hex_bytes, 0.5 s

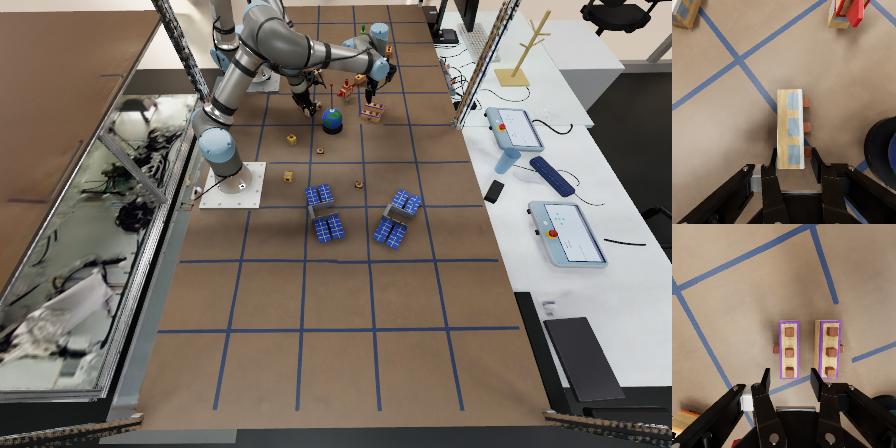R 165 925 1241, 0 100 0, -39 0 -92, 55. L -147 971 1198, 16 97 21, 80 0 -60, 43. Camera 991, -1 87 49, 100 1 0

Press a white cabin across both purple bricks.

8008008008008008005F487D7FE641800800800F62
